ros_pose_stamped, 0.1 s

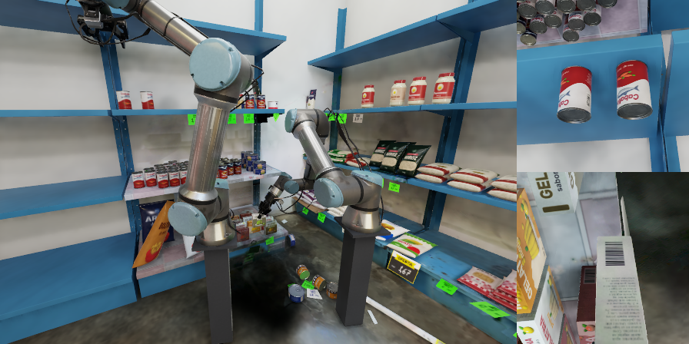R 472 75 166, -13 60 -79, -98 -20 1, 18. L 199 656 1051, 84 14 -53, -17 99 0, 66. Camera -771 231 794, 96 -12 -26, -13 -99 -1
right_pose: {position: {x: 0.4718, y: 0.0753, z: 0.1656}, orientation: {x: -0.733, y: 0.597, z: 0.255, w: 0.203}}
right_gripper: {position: 0.0179}
left_pose: {position: {x: 0.1985, y: 0.6561, z: 1.0507}, orientation: {x: -0.074, y: 0.871, z: 0.040, w: 0.484}}
left_gripper: {position: 0.0663}

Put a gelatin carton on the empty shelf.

right_pose: {position: {x: 0.4679, y: 0.0811, z: 0.2143}, orientation: {x: -0.727, y: 0.605, z: 0.252, w: 0.204}}
right_gripper: {position: 0.0172}
left_pose: {position: {x: 0.1986, y: 0.6561, z: 1.0505}, orientation: {x: -0.074, y: 0.871, z: 0.040, w: 0.484}}
left_gripper: {position: 0.0664}
